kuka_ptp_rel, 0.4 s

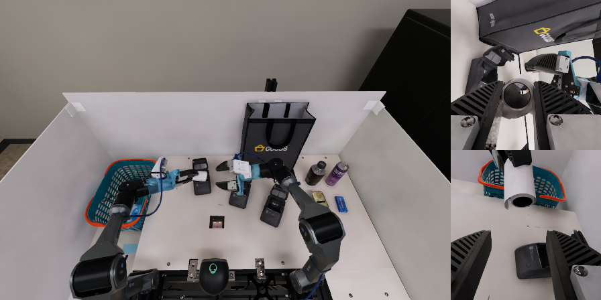R joints 14 101 -77 73 64 -114, 351 22 378, 9 91 -41, 97 1 22, 54. L joints 7 79 -55 -79 65 33, 343 124 403, 48 -82 -31, -12 -41 90, 26. Camera -78 -1 1063, 64 -1 -76, -1 -100 0

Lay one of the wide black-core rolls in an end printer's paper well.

R: PTP_REL {A1 3.58, A2 1.68, A3 -5.04, A4 -2.39, A5 -1.09, A6 4.22}
R: GRIP(53.5)
L: PTP_REL {A1 0.02, A2 0.10, A3 0.06, A4 -0.20, A5 0.01, A6 0.15}
L: GRIP(0.0)
